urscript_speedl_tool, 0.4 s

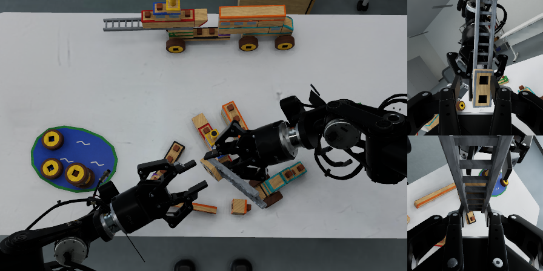R 22 806 162, -80 59 -13, -52 -56 65, 32. L -14 769 128, 88 -8 47, 44 52 -74, 46. Camera 1005, 0 97 26, 100 0 0

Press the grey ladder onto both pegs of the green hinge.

speedl(in_tool([-0.094, -0.046, -0.074, 0.17, -0.31, -0.36]), a=5) # right
rq_move(255) # right
speedl(in_tool([0.001, -0.001, 0.000, 0.00, 0.00, 0.00]), a=5) # left
rq_move(119) # left
